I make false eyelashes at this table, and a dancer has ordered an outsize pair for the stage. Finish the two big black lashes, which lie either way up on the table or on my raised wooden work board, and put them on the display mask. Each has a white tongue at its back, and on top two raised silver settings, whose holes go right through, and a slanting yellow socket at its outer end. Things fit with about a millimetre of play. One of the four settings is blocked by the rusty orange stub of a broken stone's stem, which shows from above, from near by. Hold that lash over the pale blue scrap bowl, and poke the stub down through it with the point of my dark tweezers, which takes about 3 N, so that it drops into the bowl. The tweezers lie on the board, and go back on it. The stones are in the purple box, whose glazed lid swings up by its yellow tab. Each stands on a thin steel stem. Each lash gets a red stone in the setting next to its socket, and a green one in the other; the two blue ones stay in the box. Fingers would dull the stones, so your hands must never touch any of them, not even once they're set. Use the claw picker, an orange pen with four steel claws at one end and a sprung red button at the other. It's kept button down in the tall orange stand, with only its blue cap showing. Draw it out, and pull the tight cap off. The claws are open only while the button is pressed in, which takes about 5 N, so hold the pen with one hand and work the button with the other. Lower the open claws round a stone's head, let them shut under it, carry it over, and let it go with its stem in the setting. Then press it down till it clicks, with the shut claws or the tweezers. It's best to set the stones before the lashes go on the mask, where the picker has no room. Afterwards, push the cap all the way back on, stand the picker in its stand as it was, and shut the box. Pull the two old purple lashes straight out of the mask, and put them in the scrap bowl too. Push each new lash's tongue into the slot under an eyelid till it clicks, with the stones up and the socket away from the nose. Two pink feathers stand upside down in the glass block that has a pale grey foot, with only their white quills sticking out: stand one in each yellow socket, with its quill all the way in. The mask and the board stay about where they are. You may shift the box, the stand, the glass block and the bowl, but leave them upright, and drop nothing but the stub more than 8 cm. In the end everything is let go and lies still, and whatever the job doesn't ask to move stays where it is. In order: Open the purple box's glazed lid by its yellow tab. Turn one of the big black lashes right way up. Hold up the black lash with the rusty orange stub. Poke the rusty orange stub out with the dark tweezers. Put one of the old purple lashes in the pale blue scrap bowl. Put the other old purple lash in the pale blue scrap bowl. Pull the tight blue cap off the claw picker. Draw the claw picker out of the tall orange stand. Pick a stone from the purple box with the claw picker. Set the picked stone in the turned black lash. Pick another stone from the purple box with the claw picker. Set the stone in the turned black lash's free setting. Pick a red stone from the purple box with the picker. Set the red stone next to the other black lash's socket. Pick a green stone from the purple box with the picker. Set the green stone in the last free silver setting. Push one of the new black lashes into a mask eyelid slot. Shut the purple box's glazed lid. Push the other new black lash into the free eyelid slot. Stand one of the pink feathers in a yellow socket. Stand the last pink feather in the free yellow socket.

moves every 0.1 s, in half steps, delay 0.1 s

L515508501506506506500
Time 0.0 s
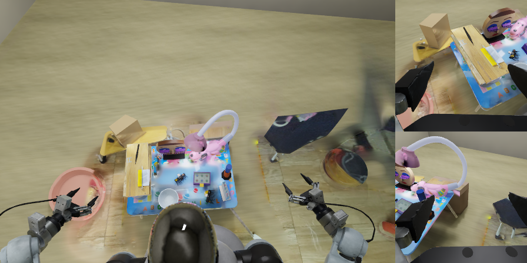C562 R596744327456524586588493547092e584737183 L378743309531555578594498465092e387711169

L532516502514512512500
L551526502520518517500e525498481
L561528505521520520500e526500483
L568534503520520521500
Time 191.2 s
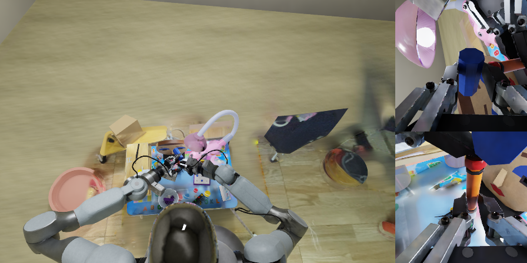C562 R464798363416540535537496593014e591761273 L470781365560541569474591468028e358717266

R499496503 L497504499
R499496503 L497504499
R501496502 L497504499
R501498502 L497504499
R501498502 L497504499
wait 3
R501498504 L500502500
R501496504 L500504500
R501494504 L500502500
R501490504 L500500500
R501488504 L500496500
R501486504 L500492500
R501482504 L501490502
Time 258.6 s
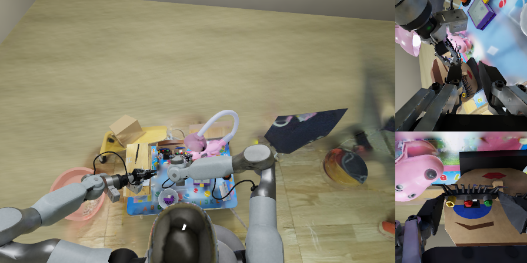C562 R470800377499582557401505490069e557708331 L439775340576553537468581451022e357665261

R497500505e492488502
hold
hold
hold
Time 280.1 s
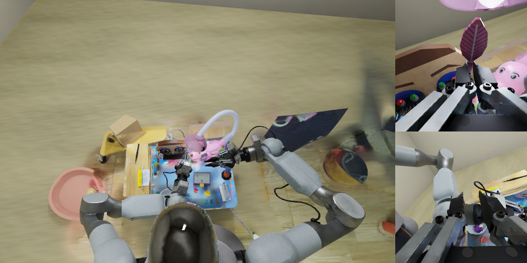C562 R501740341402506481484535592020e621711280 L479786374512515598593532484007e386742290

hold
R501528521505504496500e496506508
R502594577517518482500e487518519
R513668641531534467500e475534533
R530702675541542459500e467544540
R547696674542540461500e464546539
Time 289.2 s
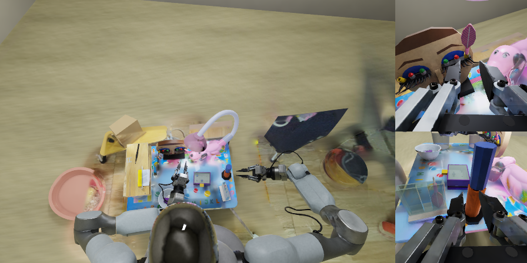C562 R541796341404527506504490599020e624717265 L475790361513514598594530483024e380750273

R487500473496498506500
R501496504
hold
hold
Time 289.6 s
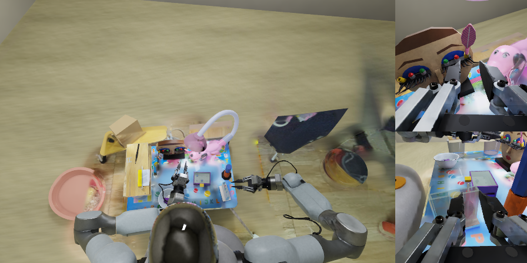C562 R537797332402521502501495600020e624719263 L475790361513514598594530483024e380750273

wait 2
R481504500
R462508500
R459506497
R468506494
R480506496
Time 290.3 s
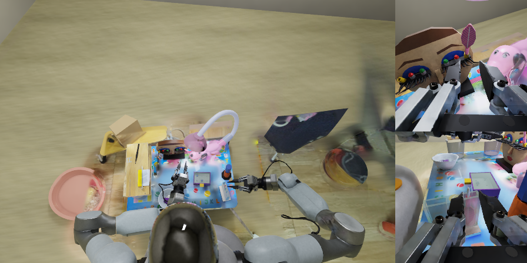C562 R531798333402521503502495600020e624720263 L475790361513514598594530483024e380750273

R482506497
R487504498
R491502497e497512490
R491502499499500498486e498514488
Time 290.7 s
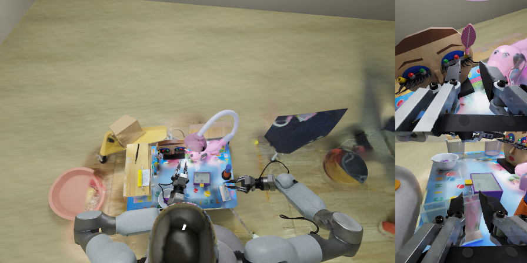C562 R528799333402521503502495600020e623722264 L475790361513514598594530483024e380750273

R491502499500500500486
R494500500500500500485
R497500499500500500494
hold
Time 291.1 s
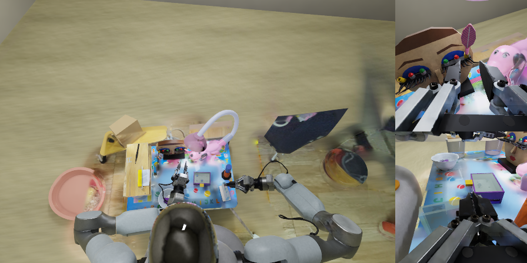C562 R527799333402522503502495600003e623723262 L475790361513514598594530483024e380750273

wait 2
R499472498
R500442500
R498416501
R497406499
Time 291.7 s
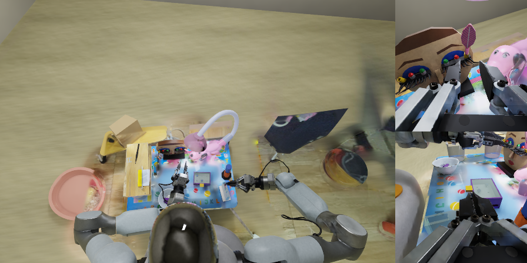C562 R527792333402522503502496600003e625718261 L475790361513514598594530483024e380750273

R497402499
R497404499
R495442497
R497480497
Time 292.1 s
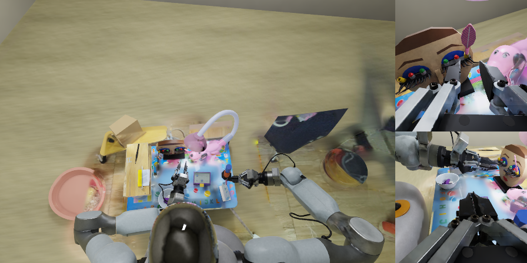C562 R527774333402522503502495600003e628707258 L475790361513514598594530483024e380750273

R497500497
hold
hold
R496498499499500503498e499504503
R480488502494502508498e499510503
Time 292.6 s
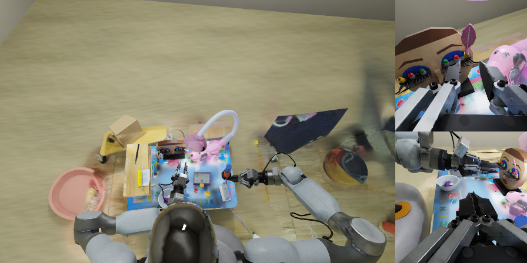C562 R527773333402521503502495600003e628707257 L475790361513514598594530483024e380750273

R460474507489508518498e496522506
R442460510484512528498e494532506
R432450512476514537498e490540508
R428442517470516543498e488550508
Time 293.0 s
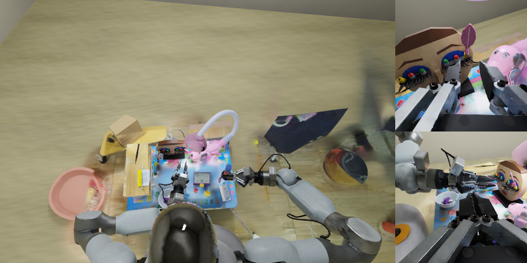C562 R519766335401506509509505599003e627711258 L475790361513514598594530483024e380750273

R429440521465518547498e485556505
R435438526460518551498e482560502
R445440531454520553498e479564499
R455448536449520555498e475568494
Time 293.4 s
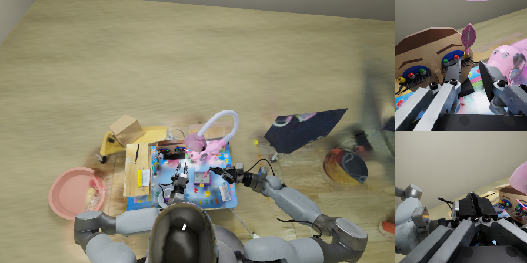C562 R506753342406476526516537592003e624722259 L475790361513514598594530483024e380750273

R466458537443518557498e471570488
R475472538441516557498e468570485
R480488534440514555498e466568480
R483502531442510553498e465564476
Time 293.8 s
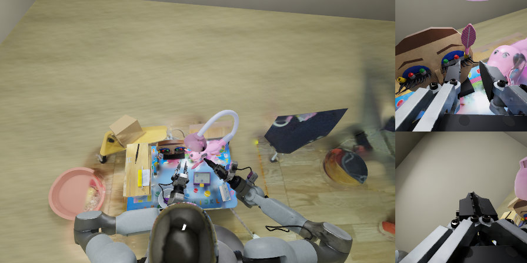C562 R500746351426458553504575566003e618736256 L475790361513514598594530483024e380750273

R487512525442508553498e464560474
R487520519445506550498e465554471
R485524511449504544498e465548469
R485526507454502540498e467540471
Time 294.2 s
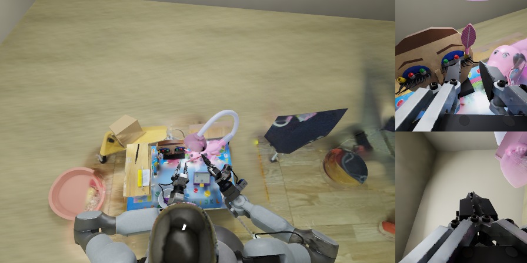C562 R498750357446462575475592529003e611747251 L475790361513514598594530483024e380750273

R486522502461502536498e470534474
R487520500470502529498e476526478
R491514497480500521498e482518485
R493508498487500513498e491510490
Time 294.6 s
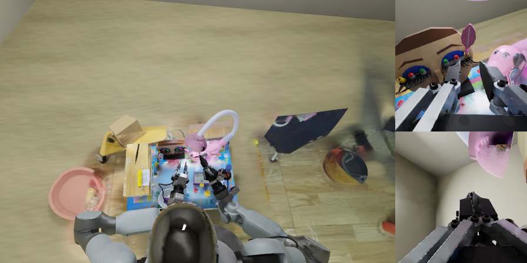C562 R496755358455471584454589506003e606754247 L475790361513514598594530483024e380750273

R497502499496500506498e496504495
hold
hold
hold
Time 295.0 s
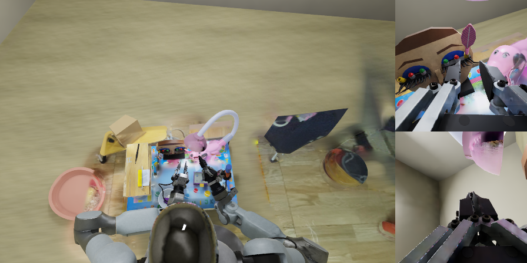C562 R495756358456472585450587503003e605755246 L475790361513514598594530483024e380750273

hold
L503502497496500495500e499502498
L513508489487502481500e494500487
L528506476479506461500e486498475
L541492464471508444500e476494466
L551466456469510432500e472492459
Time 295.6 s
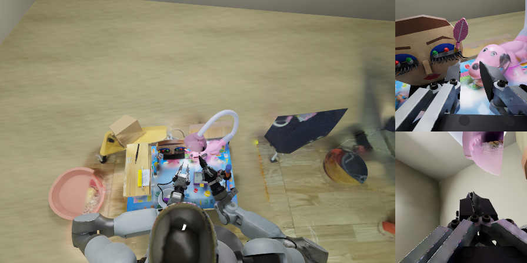C562 R495756358456472585450587503003e604755245 L479791357519523595597509478024e378750270

L557430454475510424500e470490455
L550400458480506420500e470488455
L534376463487504422500e473486456
L518366471493500429500e474484460
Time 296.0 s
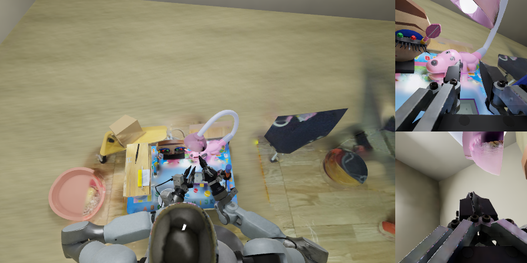C562 R495756358456472585450587503003e604755245 L488776349539523589585453476024e372747261

L501378479495498441500e479484467
L495400485498498456500e483488474
L493438492500498475500e491492484
L498474494501500489500e496498493
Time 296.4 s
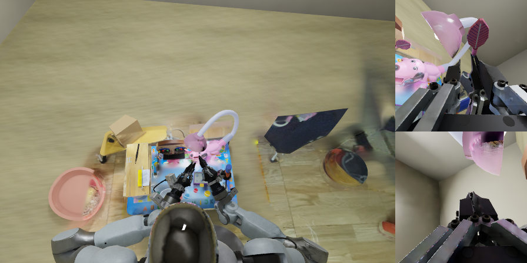C562 R495756358456472585450587503003e604755245 L488754345544509589561424478024e368744254

L497496499
hold
hold
hold
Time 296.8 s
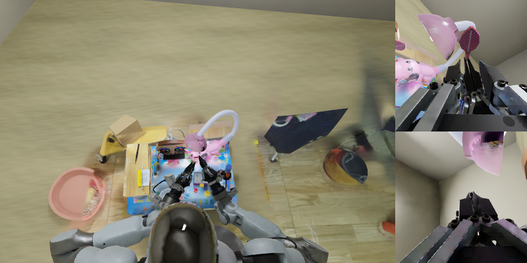C562 R495756358456472585450587503003e604755245 L488752344545508589559422477024e368744254

L506504519
L516506537
L519502538
L512502530e522526503
L509504520e519524494
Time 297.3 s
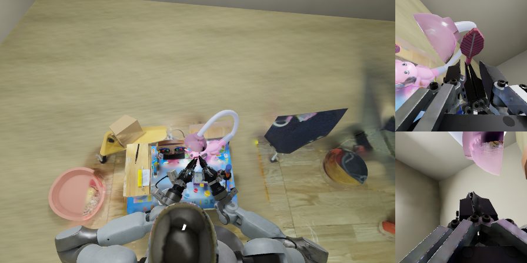C562 R495756358456472585450587503003e604755245 L491752350545508589558422478024e370747257

L507504515
L506502511
L505502509
L504502507501500502475
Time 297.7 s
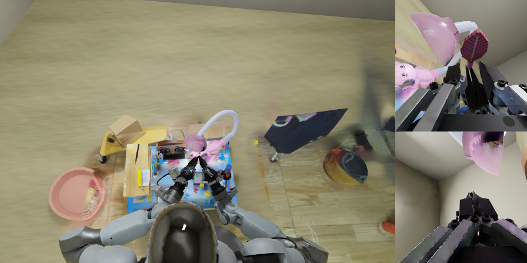C562 R495756358456472585450587503003e604755245 L492753352545508589559422478024e373750256

L503500503500502500475e506508494
L503500501500502500483e504506492
L501500502498500501494
L501500502498500501494
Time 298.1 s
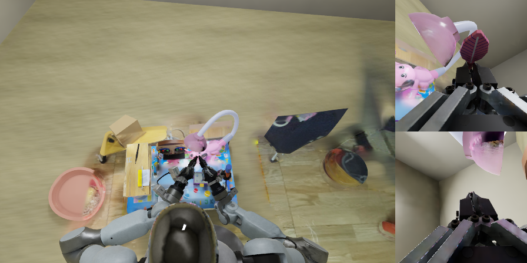C562 R495756358456472585450587503003e604755245 L492753353545508589559422477006e373751256

L501500502500500500494
R500500500500500500518
R500500500500500500518
R500500500500500500515
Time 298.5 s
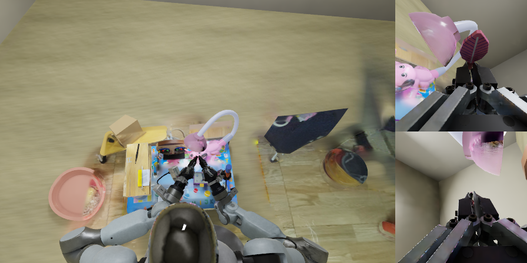C562 R495756358456472585450587503010e604755245 L492753353545509589559422478006e373751256

R500500500500500500506
hold
hold
hold
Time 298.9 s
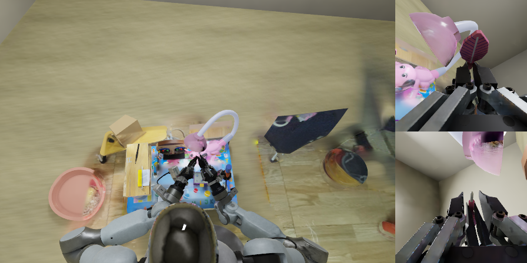C562 R495756358456472585450587503020e605755245 L492753353545509589559422478006e373751256

hold
R507504489
R512508479
R511510477
R508506480
R507504483 Le507510489
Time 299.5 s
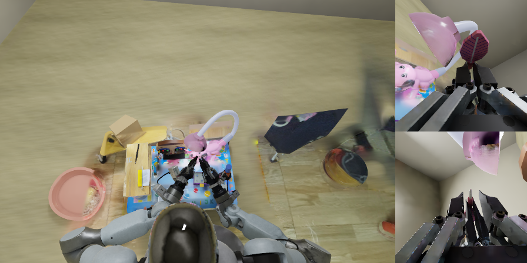C562 R498757355456472585450587503020e606753244 L492753353545508589559422477006e373751256

R504504486 Le506512487
R502504487
R503502489
R503502489
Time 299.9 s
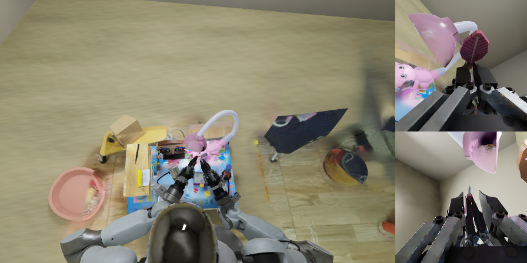C562 R499758352456472586450587503020e607752242 L492753353545508589559422477006e374752254

R504502488
R503504491
R500502494
hold
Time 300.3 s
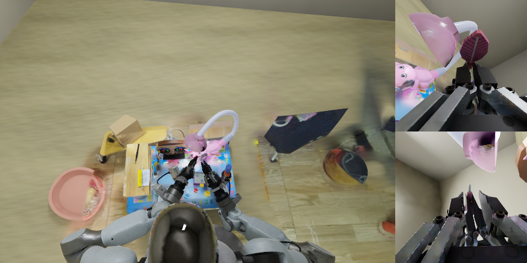C562 R500758351456472585450587503020e608751241 L492753353545508589559422477006e374752254

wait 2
L496506501499496503494e508510493
L481520506497488509494e523530474
L458538512491478518494e541548451
L432548516489470523494e550554435
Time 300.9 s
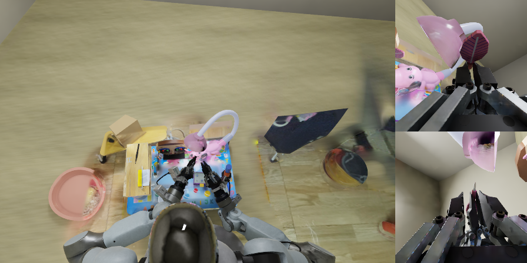C562 R500758350456472585450587503020e608751241 L490756354539512591565426482006e377756251

L420544514488468521494e550548435
L437532506492476513494e535530453
L471510501497490505494e514512479
L493502498
